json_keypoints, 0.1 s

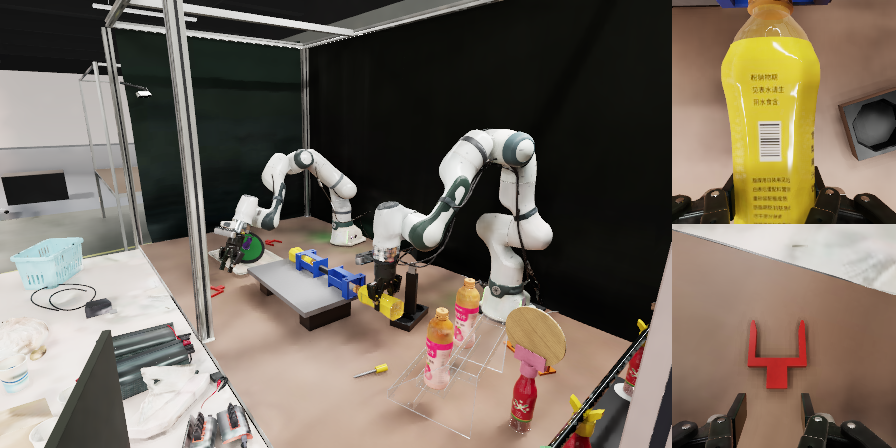R 774 -353 82, 46 18 -87, 36 -93 0, 48. L 486 379 133, -1 -1 -100, -100 -3 1, 56. Camera 1284 1222 755, -56 -78 -28, -82 58 0
{"right": {"points": [718.3, -375.1, 185.9, 761.5, -321.9, 81.7, 786.1, -384.9, 81.7]}, "left": {"points": [487.2, 379.3, 253.0, 448.1, 377.3, 133.3, 524.2, 379.7, 132.7]}}

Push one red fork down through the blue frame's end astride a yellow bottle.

{"right": {"points": [718.3, -375.0, 185.8, 761.5, -321.6, 81.7, 786.2, -384.9, 81.6]}, "left": {"points": [486.1, 370.0, 255.8, 467.6, 367.9, 135.8, 504.0, 369.1, 135.7]}}
